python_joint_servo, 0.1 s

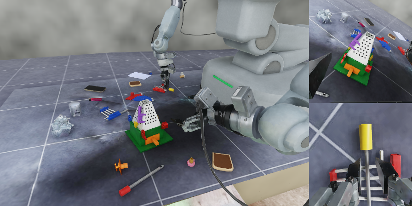R joints -48 20 -46 81 -37 20 -30, 158 -430 25, -12 14 -98, 73 69 1, 22. L joints 34 -20 48 -72 -81 -22 60, 395 262 276, 37 -89 -26, -79 -45 40, 101. Camera 642 747 584, -28 -83 -48, -95 31 0
right.servo_j([-0.840, 0.355, -0.798, 1.418, -0.652, 0.355, -0.515])
right.gripper.move(0.022)
left.servo_j([0.586, -0.351, 0.843, -1.252, -1.419, -0.382, 1.042])
left.gripper.move(0.101)

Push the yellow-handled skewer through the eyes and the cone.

right.servo_j([-0.842, 0.368, -0.801, 1.395, -0.657, 0.358, -0.507])
right.gripper.move(0.021)
